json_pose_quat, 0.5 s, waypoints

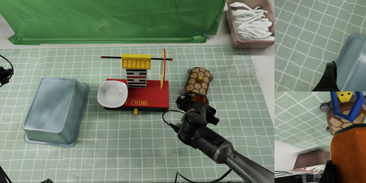R 295 -228 184, 63 -33 -70, 51 86 6, 64. L 345 457 263, 52 24 -82, 41 -91 -1, 49. Camera 6 -30 848, 45 2 -89, 2 -100 -2
{"right": {"position": [0.295, -0.228, 0.184], "rotation": [0.378, 0.254, 0.887, -0.075], "gripper": 0.064}, "left": {"position": [0.345, 0.457, 0.263], "rotation": [0.066, -0.932, -0.201, -0.293], "gripper": 0.049}}

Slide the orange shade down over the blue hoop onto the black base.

{"right": {"position": [0.291, -0.234, 0.183], "rotation": [0.386, 0.239, 0.886, -0.095], "gripper": 0.023}, "left": {"gripper": 0.050}}
